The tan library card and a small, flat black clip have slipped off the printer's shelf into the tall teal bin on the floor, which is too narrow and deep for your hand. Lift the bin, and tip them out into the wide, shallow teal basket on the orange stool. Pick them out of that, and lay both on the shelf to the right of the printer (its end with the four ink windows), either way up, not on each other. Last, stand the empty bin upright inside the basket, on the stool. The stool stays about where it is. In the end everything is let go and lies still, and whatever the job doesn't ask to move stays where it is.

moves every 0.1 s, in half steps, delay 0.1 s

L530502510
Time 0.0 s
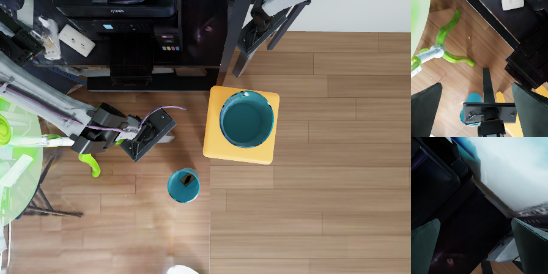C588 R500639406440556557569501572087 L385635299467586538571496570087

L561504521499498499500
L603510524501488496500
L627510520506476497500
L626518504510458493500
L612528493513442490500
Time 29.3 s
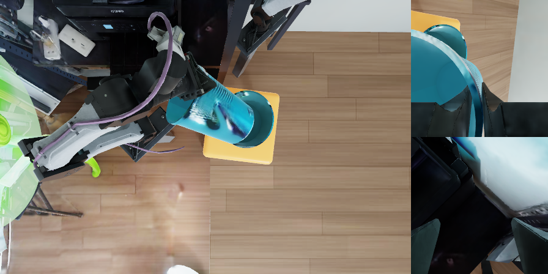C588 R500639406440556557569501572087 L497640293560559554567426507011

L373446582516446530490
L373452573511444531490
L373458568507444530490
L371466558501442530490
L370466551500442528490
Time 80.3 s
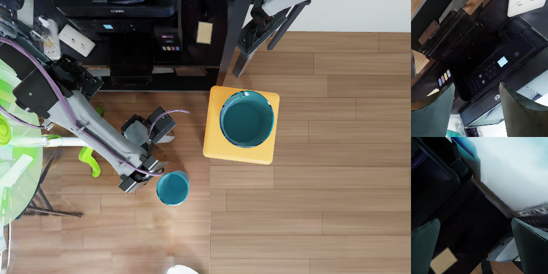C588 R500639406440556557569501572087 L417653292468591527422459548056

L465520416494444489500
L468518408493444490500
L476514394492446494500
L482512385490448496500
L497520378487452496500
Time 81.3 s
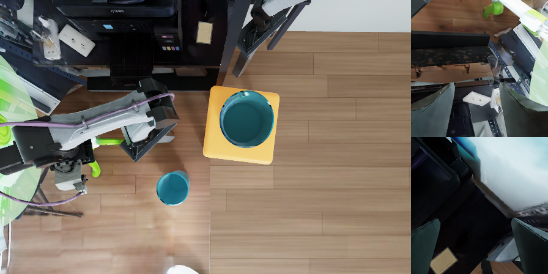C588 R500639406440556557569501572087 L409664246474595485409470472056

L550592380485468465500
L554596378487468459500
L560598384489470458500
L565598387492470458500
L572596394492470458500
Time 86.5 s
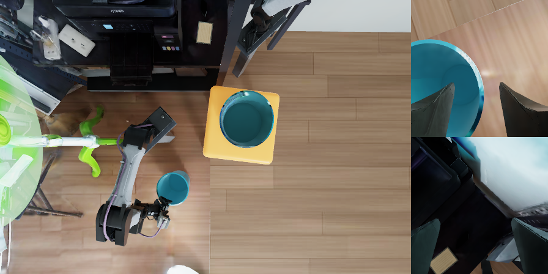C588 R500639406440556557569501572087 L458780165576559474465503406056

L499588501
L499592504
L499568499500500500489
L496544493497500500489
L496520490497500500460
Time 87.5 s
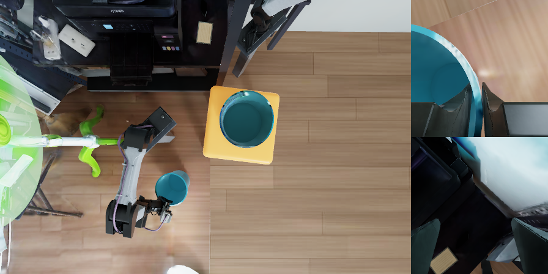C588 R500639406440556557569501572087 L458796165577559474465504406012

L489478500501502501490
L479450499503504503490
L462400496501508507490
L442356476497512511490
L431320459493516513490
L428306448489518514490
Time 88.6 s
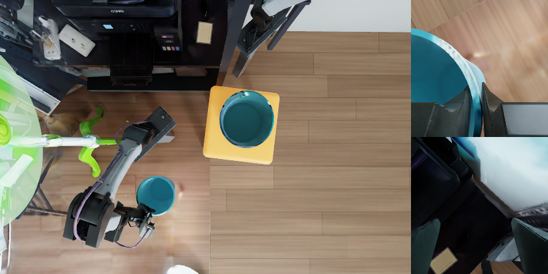C588 R500639406440556557569501572087 L443745168565566463452498413011

L441324517487526516490
L443326525486528517490
L446330534486530517490
L449332542484534516490
L449336548482536516490
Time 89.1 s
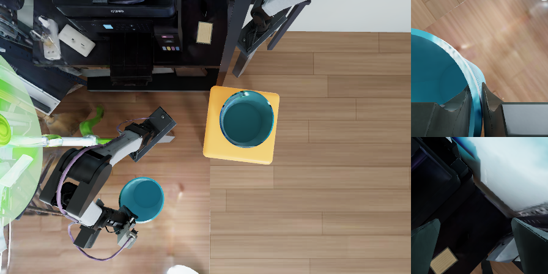C588 R500639406440556557569501572087 L433711174551568447439484422011

L450340558482538516490
L452344565482538516490
L453350575480542517490
L452354579479544516490
L450358589479546516490
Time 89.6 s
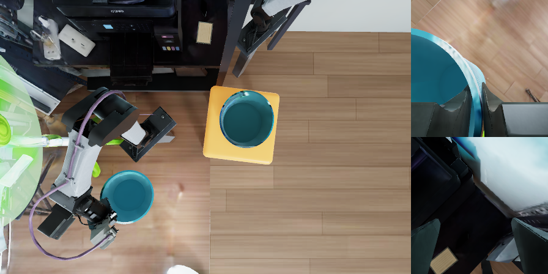C588 R500639406440556557569501572087 L425680188529563428425468442011

L449360593480548514490
L440356596479554516490
L438354602477556517490
L440368607480558514490
L445380606483558511490
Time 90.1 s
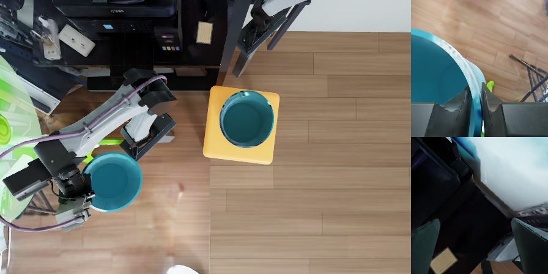C588 R500639406440556557569501572087 L415657211495559419410463479011

L446398602489556511490
L446410602491554511490
L452426599494552511490
L453438600500550511490
L463454602503550511490
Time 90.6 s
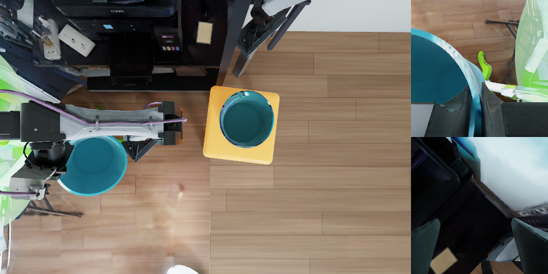C588 R500639406440556557569501572087 L404643233459557429410464523011

L470464603506552511490
L480472605510552513490
L487474606511554511490
L496476606513554507490
L504478606513556504490
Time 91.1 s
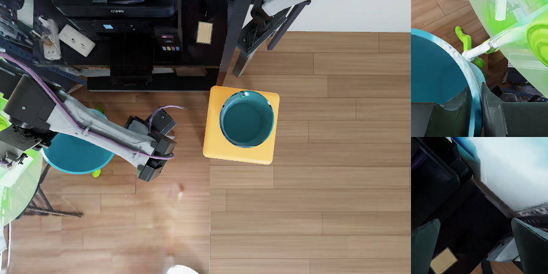C588 R500639406440556557569501572087 L398640255433559455428461557011

L515476603513558501490
L524476600510560499490
L531470596507562499490
L535468592503564497490
L541466586499564496490
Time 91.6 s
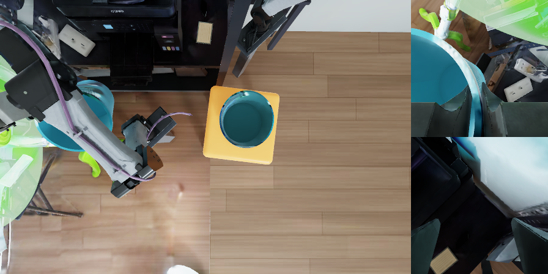C588 R500639406440556557569501572087 L401636276421560489457458580011

L545464582496566499490
L552462578494566500490
L559462571494568500490
L564462564494568503490
L571464557494568503490
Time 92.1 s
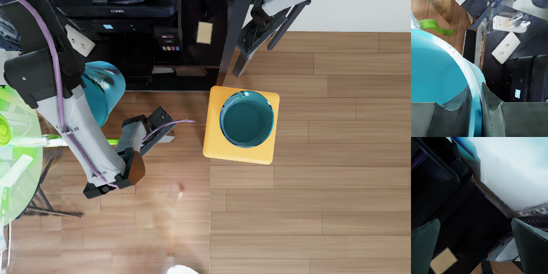C588 R500639406440556557569501572087 L409631293424561521496462592011

L576468551493568504490
L579470545494568503490
L585476537494568503490
L590478531494568503490
L595482524494568503490
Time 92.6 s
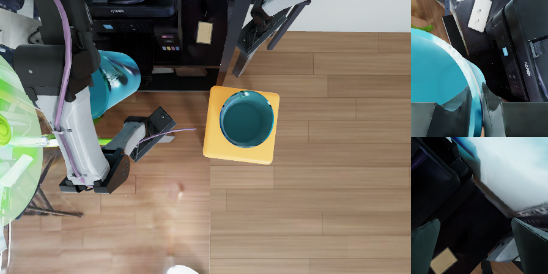C588 R500639406440556557569501572087 L424627305439561550539467586011

L596484517494568503490
L598488507494568503490
L599488500496568501490
L600490490497568503490
L600492485499568501490
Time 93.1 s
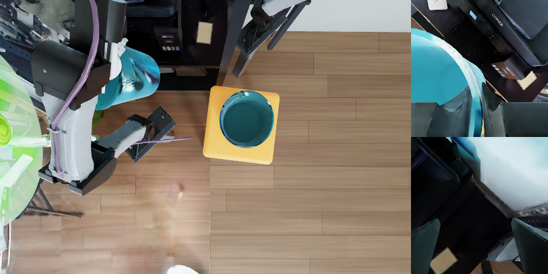C588 R500639406440556557569501572087 L443627309466563570574472561011

L599496478500568500490
L596498472500568500490
L592506462500568500490
L589512456499568501490
L585518449500568503490
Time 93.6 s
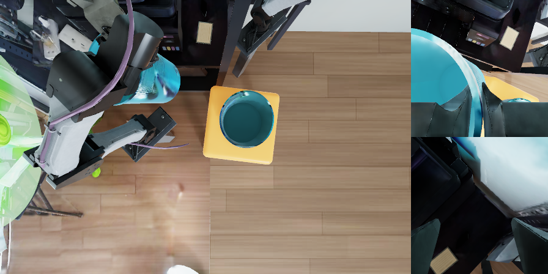C588 R500639406440556557569501572087 L464628306499563577594474523011

L584518445500570503490
L579520441503570503490
L578518439503570503490
L578518437504570504490
L579518438504570504490
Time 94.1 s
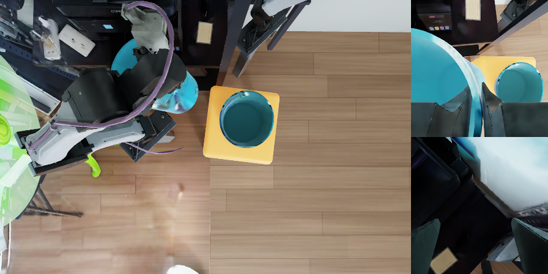C588 R500639406440556557569501572087 L482632297532562571595475479011

L582518435506570506490
L582516432507572507490
L578514434510568507490
L575516436510564507490
L564516445508556509490
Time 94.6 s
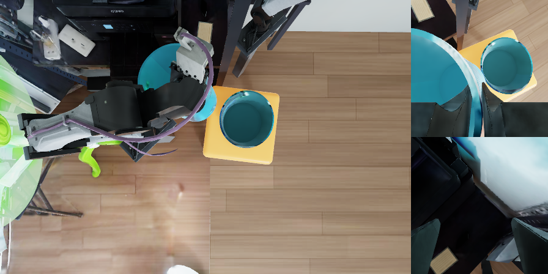C588 R500639406440556557569501572087 L501635287558560555578478441011

L554514452508550509490
L531506466506534506490
L513502476503524503490
L503496486503514500490
L501494487501512499490
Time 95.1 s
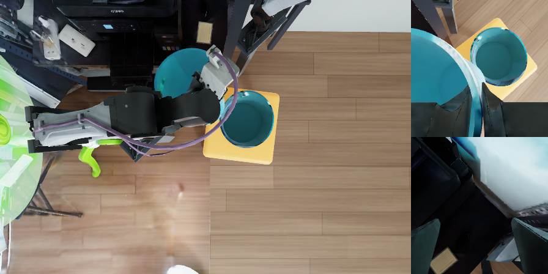C588 R500639406440556557569501572087 L508638283564561546568483428011

L501494490501510499490
L501494490500510497490
L501494490500510497490
L501494490500508497490
L501494490500508497490
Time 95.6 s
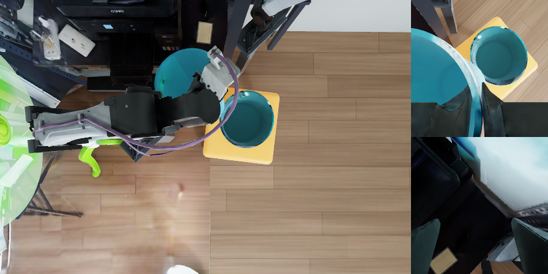C588 R500639406440556557569501572087 L508638283564561546567484428011

L500494492500508497490
L500494492500508497490
L500492492500508497490
L500492492500508497490
L501492490500508497490
L501492490501508496490
L500492492501508496490
L500494492500508497490
L500492492500508497490
L500492492501508496490
L500492492501508496490
L500492492501508496490
L500490492501508496490
L500490492501508496490
L500490492500506497490
L500492492500506497490
L500490492500506497490
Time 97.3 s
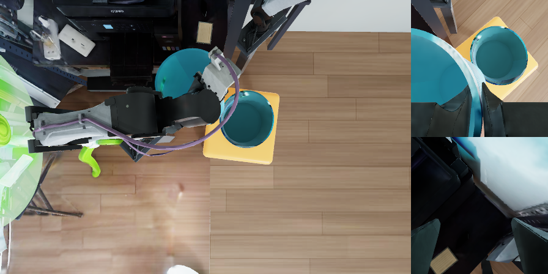C588 R500639406440556557569501572087 L508638283564561546567484427011

L514492483503516497490
L527496473506528500490
L547502459508542503490
L558512451510552507490
L565518444513558510490
L564520439514560511490
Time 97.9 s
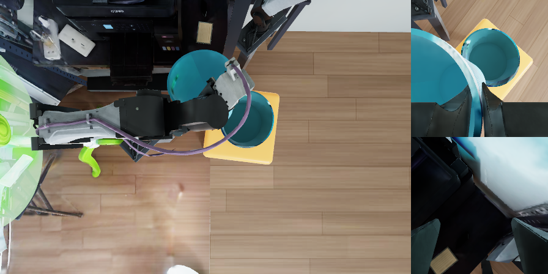C588 R500639406440556557569501572087 L518638277573560534550488414011

L562522438516562510490
L562522438516564507490
L561524436517564506490
L558528434517566506490
L557534432517566506490
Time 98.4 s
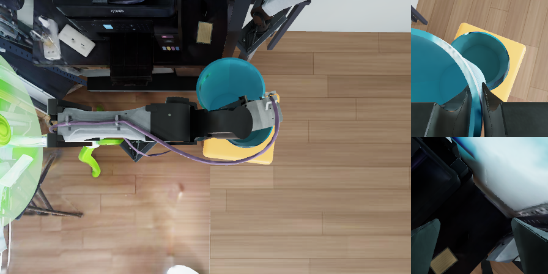C588 R500639406440556557569501572087 L533643267578561513518498402011

L555538434516566504490
L554548432516566504490
L551558432516566504490
L537568443511556503490
L523574458508546503490
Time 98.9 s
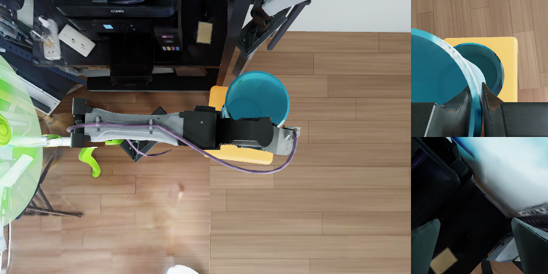C588 R500639406440556557569501572087 L546654258577563492483507402011

L507576470506530500490
L501578479503520500490
L499582484501514499490
L497586486500512500490
L497582486500512500490
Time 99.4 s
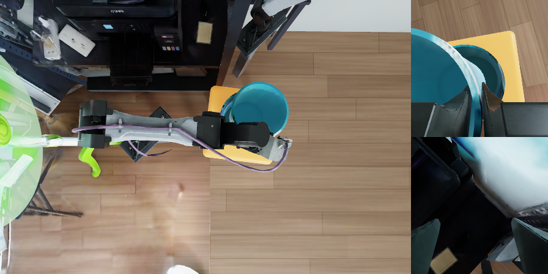C588 R500639406440556557569501572087 L547672255576563486474510404011

L496580487500510503490
L497566489500510500490
L499554487499510499490
L499542487499508499490
L500534489499508499490
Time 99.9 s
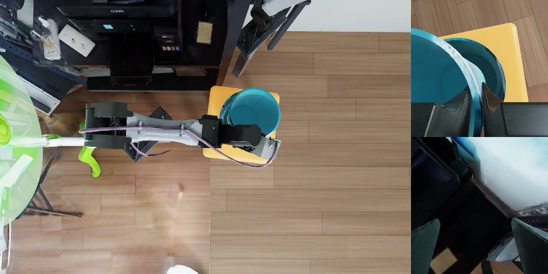C588 R500639406440556557569501572087 L546687255575564485473509404011

L500524489499508499490
L501518490499508499490
L501508490500508497490
L503502489500508497490
L503496489500508497490
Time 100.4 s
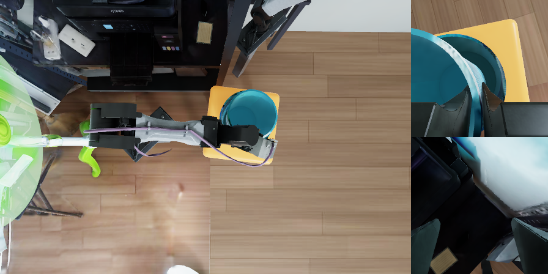C588 R500639406440556557569501572087 L546692255575565485473509404011

L503496489500508497490
L503496489500508497490
L503496489500508497490
L504496490500508497490
L503496489500508497490
L503496489500508497490
L501496490499506499490
L501496490499506499490
L501496490499506499490
L503496492499506499490
L503496492499506499490
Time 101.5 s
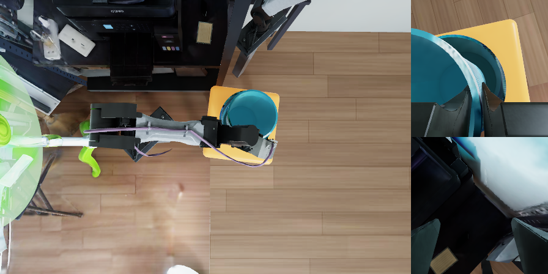C588 R500639406440556557569501572087 L546691255575564485472509404011

L501496493
L503496494
L503496494
L503496494
L503496494
L503496494
L501496496
L503496497
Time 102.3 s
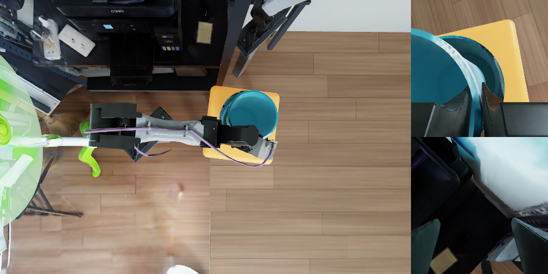C588 R500639406440556557569501572087 L546691254575564483471509405011

L503496497
L501496499
L503496500
L503504500
L503508500
L501514499
L497518500
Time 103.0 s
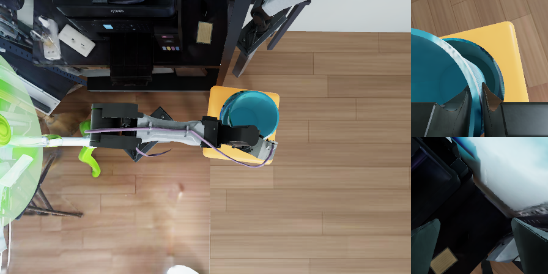C588 R500639406440556557569501572087 L547692254575563483470509405011

L494516500501500501539
L494510500501500501539
L496508501500500503529
L493510501
L493510501
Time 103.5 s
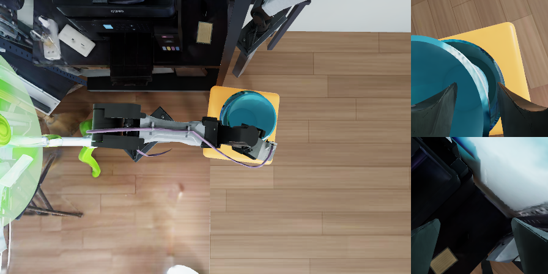C588 R500639406440556557569501572087 L547692254576563482469511405049

L493510501
L493510501
L493488501
L493466501
L501420501
L517366500497498489500
L525340500497498480500
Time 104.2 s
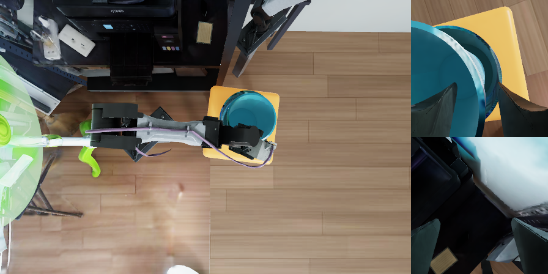C588 R500639406440556557569501572087 L544689254569570483468508406049

L523344500499498482500
L513382501499498487500
L510408501499498490500
L504440501497498492500
L504454501497498492500
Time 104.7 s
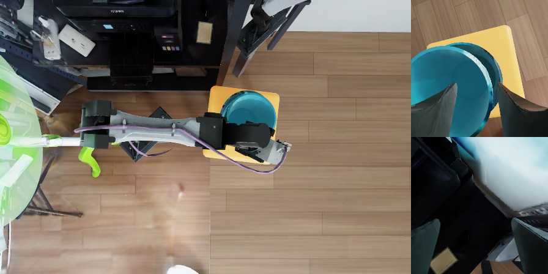C588 R500639406440556557569501572087 L547670254573566483469510405049

L501466501499498493500
L503466500499498493500
L503466500499498493500
L501466501499498493500
L501466501499498493500
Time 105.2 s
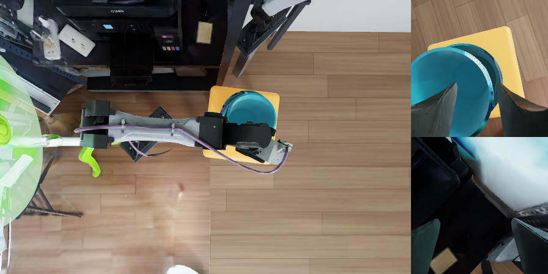C588 R500639406440556557569501572087 L547670254573566483469509405049

L503466500499498493500
L504466501497498492500
L504466501497498492500
L503466500499498493500
L503466500499498493500
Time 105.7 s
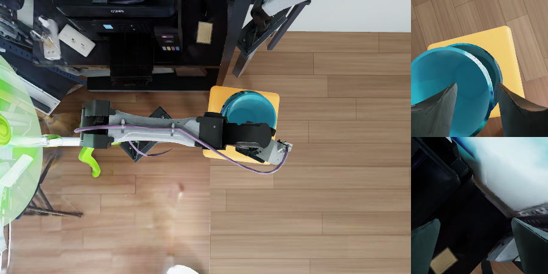C588 R500639406440556557569501572087 L547670254573566483469509405049

L504466501497498492500
L503468500497498492500
L501468501499498493500
L501468501499498493500
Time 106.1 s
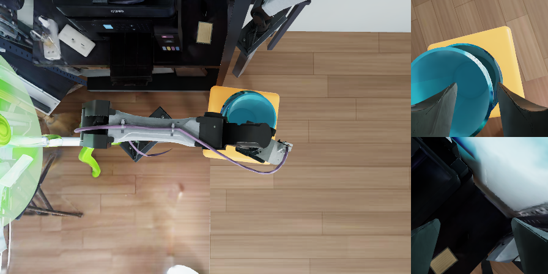C588 R500639406440556557569501572087 L547670254573566483469509405049

L503468500499498493500
L503468500499498493500
L503468503499498493500
L501468501499498493500
L503468500499498493500
L501468501499498493500
L501468501499498493500
L503468500499498493500
L503468500499498493500
L501468501499498493500
L501468501499498493500
L503468500499498493500
L503468500497498492500
L501468501499498493500
L503468500499498493500
L503468500499498493500
L503468500499498493500
L501468501499498493500
L504468501499498493500
done
